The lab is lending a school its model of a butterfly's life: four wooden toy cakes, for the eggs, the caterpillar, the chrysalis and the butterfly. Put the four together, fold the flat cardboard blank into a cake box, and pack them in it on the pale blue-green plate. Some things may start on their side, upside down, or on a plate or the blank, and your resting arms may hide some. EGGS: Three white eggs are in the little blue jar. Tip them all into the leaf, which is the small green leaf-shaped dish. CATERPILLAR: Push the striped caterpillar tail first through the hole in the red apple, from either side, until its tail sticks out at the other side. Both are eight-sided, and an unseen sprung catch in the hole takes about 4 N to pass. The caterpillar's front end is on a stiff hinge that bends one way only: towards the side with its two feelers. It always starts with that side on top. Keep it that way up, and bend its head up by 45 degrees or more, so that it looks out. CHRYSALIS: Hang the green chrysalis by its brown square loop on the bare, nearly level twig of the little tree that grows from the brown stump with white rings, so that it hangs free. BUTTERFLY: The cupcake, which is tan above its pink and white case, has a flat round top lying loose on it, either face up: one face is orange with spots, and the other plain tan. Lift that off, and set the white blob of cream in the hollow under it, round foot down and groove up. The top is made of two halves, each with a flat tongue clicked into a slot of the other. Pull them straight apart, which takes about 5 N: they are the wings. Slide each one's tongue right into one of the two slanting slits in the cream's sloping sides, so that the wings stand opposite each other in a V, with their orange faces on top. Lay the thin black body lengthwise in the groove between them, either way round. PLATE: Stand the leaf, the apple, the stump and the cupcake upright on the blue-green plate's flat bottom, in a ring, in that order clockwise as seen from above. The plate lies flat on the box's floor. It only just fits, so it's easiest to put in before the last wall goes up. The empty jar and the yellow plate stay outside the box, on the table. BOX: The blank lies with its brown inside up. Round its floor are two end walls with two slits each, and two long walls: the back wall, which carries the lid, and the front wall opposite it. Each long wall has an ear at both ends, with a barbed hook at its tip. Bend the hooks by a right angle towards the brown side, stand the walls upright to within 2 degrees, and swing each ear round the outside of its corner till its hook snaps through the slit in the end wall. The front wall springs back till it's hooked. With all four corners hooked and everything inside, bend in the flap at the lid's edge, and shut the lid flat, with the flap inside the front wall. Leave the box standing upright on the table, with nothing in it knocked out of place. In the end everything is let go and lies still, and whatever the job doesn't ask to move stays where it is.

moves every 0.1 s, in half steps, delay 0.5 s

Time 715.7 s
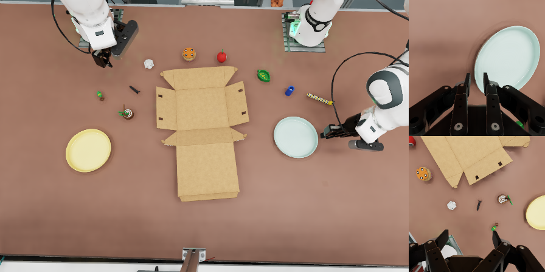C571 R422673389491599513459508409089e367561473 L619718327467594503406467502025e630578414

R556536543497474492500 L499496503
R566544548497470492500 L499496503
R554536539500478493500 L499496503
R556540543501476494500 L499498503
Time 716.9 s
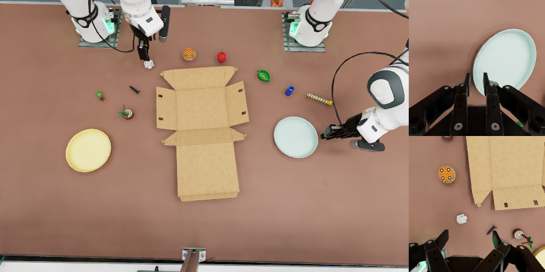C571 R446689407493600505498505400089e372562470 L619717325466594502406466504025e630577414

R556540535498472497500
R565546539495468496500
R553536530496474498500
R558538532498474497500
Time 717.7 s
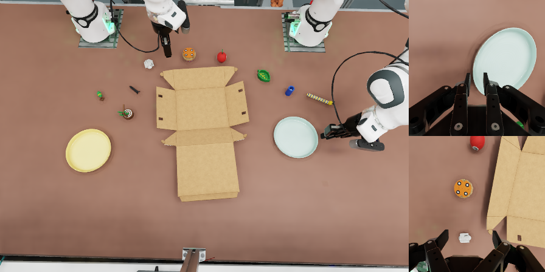C571 R461700420497600503523504403089e380563462 L618717326466594502406466504025e630577414

R549528521499482498500
R545524519496484498500
R542520518496488498500
R537518517496490498500
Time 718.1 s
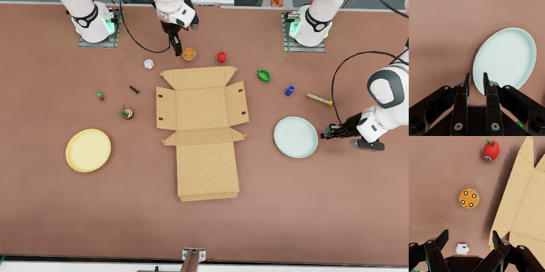C571 R469706425498600502536502407089e385564457 L618717326466594502406466504025e630577415

R531514516499492498500
R529512512499494498500
R525510510497494499500
R525510510496494498500
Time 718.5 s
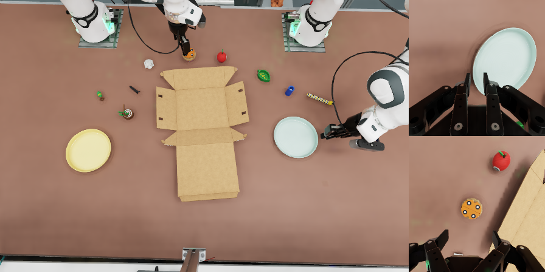C571 R474710428499600501544502410089e389566453 L618717326466594502406466504025e630577415

R525510510496494498500
R522506508
R517504504
R513502501
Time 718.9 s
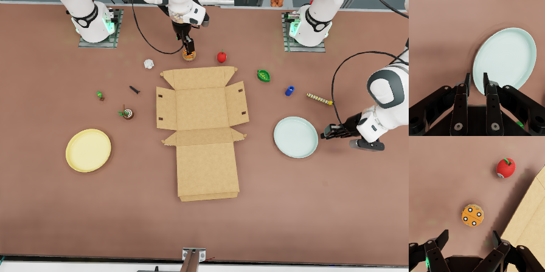C571 R477712430499600501548502412089e392568451 L618717326466594502406466504025e630577415

R512500500
R512500500
R512500500
R510500501
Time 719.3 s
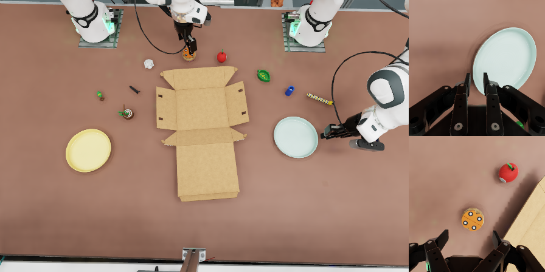C571 R479713431499600501551501414089e393569450 L618717326466594502406466504025e630577415

R507500503
hold
hold
hold
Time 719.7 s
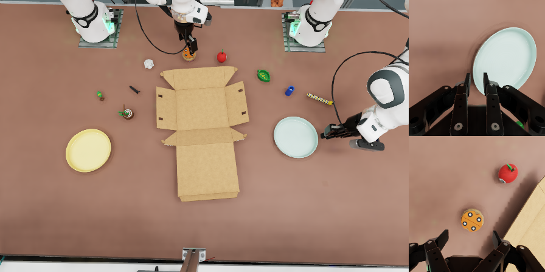C571 R480713431500600500551500414089e393569449 L619717326466594502406466504025e630577415

hold
hold
L498520508
L497540518
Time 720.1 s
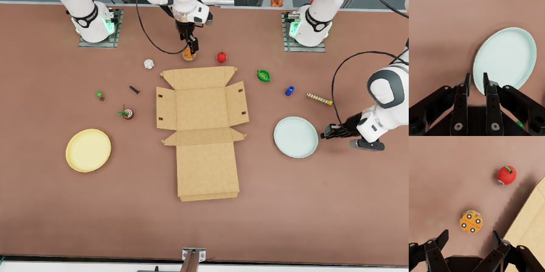C571 R480713431500600500550500414089e394569449 L619717326466594502406466504025e630577414

L492556517
L488570510
L484570498
L483566492
L485550488
L491534487
L495522484494500499500
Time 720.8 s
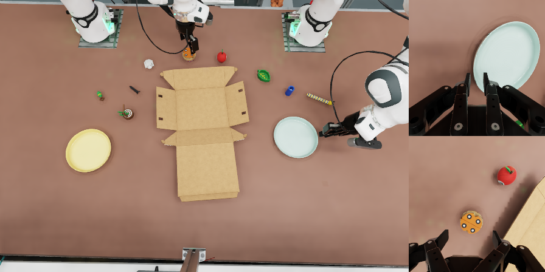C571 R480713431500600500551500414089e394569449 L618721330465594503406465502025e630578414

L495516482494500499500
L495516482494500499500
L496516483494500499500
L496516486494502499475
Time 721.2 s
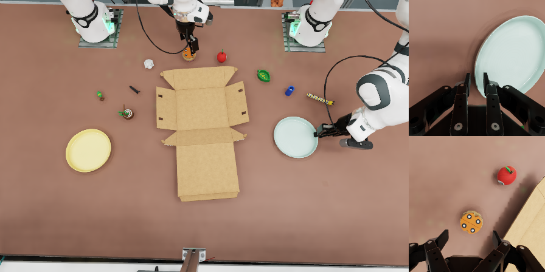C571 R480713431500600500551500414089e394569449 L616727331465594504406465502025e630580411

L496514491497502499475
L497510492498502501475
L498504494500500500491
L501502497
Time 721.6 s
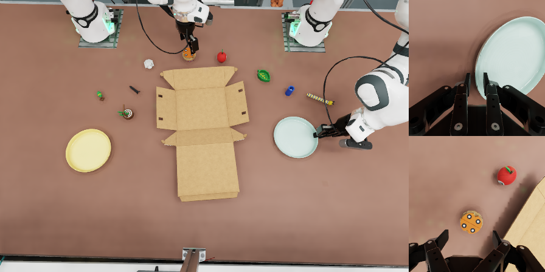C571 R480713431500600500551500414089e394569449 L616728330466594503406466502025e630581410

hold
hold
hold
hold
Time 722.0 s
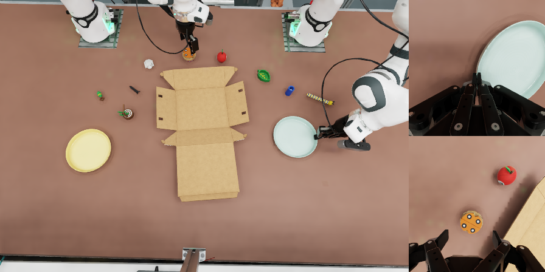C571 R480713431500600500551500414089e394569449 L616729329466594501406466503003e630581409

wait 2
L500468500
L501432502
L481394507
L459358521503502501496
L437372538
L422398552503502498496
L416436566504502495496
L440464565504502495496
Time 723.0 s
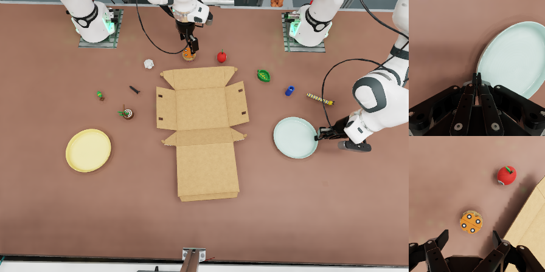C571 R480713431500600500550500414089e394569449 L614725326465594501406465504003e629579412

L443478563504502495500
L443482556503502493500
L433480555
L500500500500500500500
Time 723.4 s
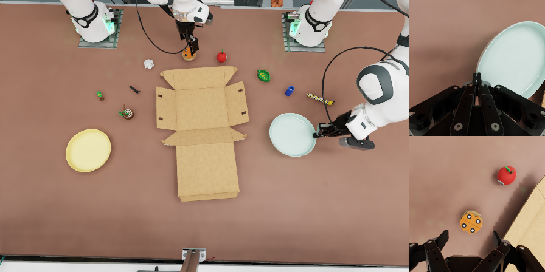C571 R480713431500600500550500414089e394569449 L602712328464593501407464506000e626575418

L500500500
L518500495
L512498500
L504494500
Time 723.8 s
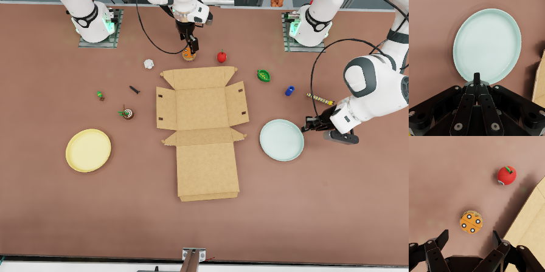C571 R480713431500600500550500414089e394569449 L592712333464593504407464508000e624573420

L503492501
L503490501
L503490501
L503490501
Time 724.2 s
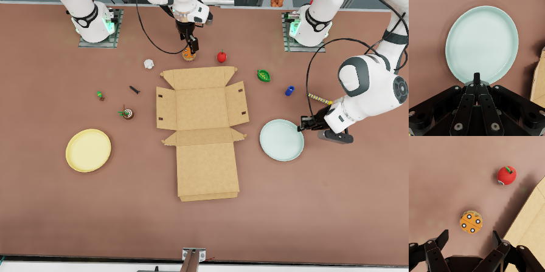C571 R480713431500600500550500414089e394569449 L592713333464593503407464507000e623574420

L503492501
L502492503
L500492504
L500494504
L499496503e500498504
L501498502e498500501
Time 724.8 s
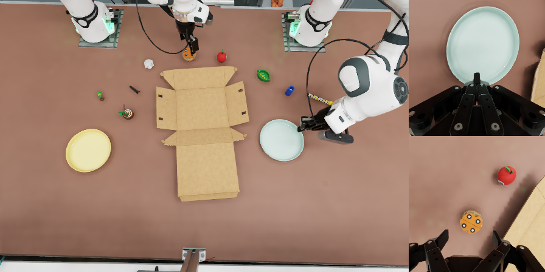C571 R480713431500600500550500414089e394569449 L592713332464593503407464508000e623574420

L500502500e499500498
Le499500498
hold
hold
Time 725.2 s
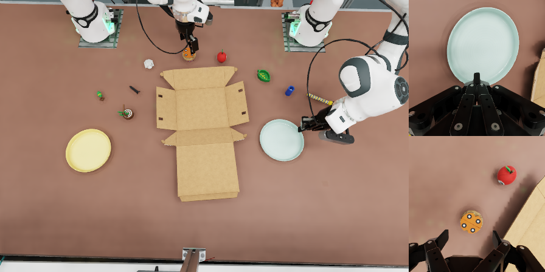C571 R480713431500600500550500414089e394569449 L592713332464593503407464508000e624574420

hold
hold
Re500500500
Re500500500
Re500500500
Re500500500
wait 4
L521512489501498497514
L543524477501496497510
L559536467501494497521
L568546458501492497509
L548558460501494497513
L526566467
L499568477
L485564484
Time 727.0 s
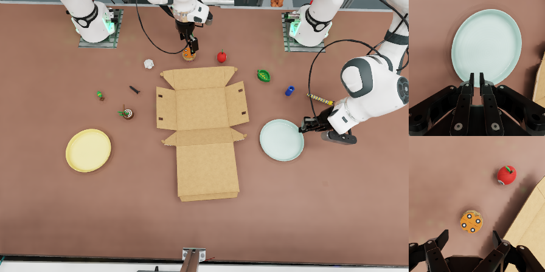C571 R480713431500600500550500414089e394569449 L598715330465594502407465506015e624575418

L479554485
L478544488
L482528487
L485516488
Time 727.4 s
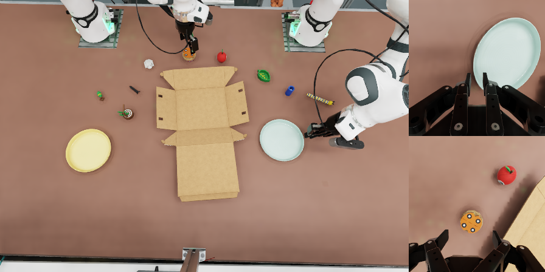C571 R480713431500600500550500414089e394569449 L603722327466594501406466503023e625578413

L488508489
L491504489
L491504489
L493504493
